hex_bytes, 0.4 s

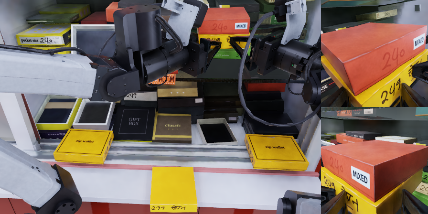R 178 155 524, -60 -9 79, 80 -8 60, 57. L 97 165 531, 72 -5 69, 69 8 -72, 52. Camera 504, 0 53 85, 100 0 0

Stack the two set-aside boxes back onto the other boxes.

8216439AB8338207E87037D56B66297E77FD7CD7D2
